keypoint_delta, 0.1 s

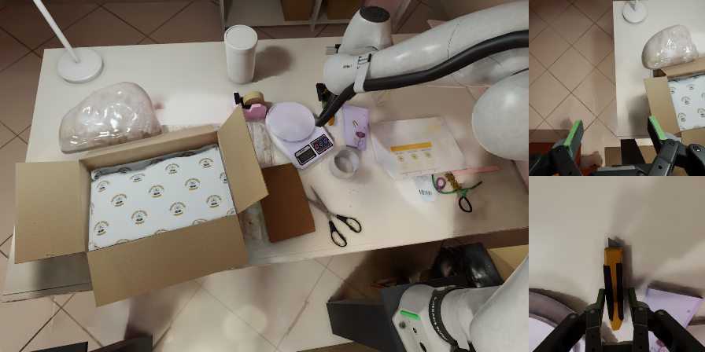R 282 787 599, -1 100 2, 100 0 8, 39. L -587 397 152, -8 87 48, 99 0 17, 91. Camera 809, 7 92 39, 100 -8 0

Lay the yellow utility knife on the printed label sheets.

R498507507496499494505499493 L500500500504500501496500499
